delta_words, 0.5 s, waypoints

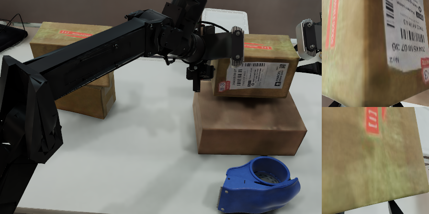R 324 428 621, -58 69 44, 0 -54 84, 45. L 130 433 622, 57 60 56, -1 69 -73, 45. Camera 623, 2 69 73, 100 -3 0

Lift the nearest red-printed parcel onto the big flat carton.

R left 14 up 5 near 3 ccw 2 tipleft 3 close 1 L right 11 up 6 near 7 tipaway 1 cw 2 tipright 2 close 1
